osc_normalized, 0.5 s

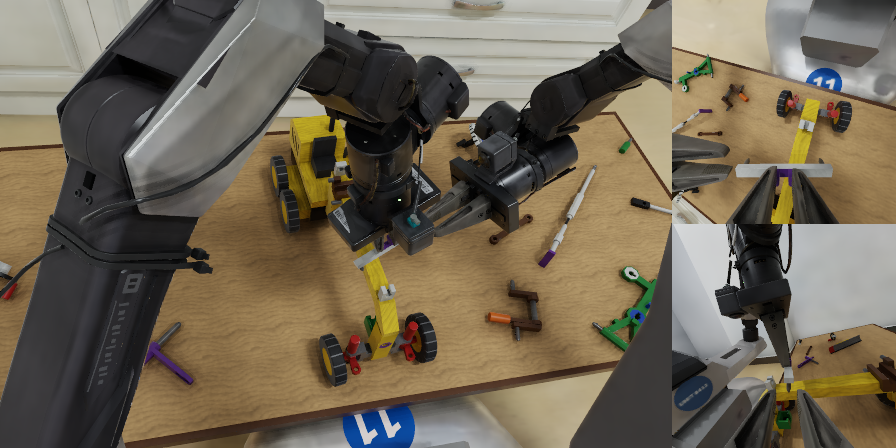R 296 -71 474, -34 91 -23, 92 27 -30, 20. L 276 -1 480, 3 -24 -97, -34 91 -24, 15. Camera -39 181 992, 54 -20 -81, -19 -97 12

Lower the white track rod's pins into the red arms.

[0.019, -0.071, -0.022, -0.045, -0.011, 0.002, 0.04, -0.056, 0.003, 0.054, 0.004, 0.025, -0.035, 1.00]
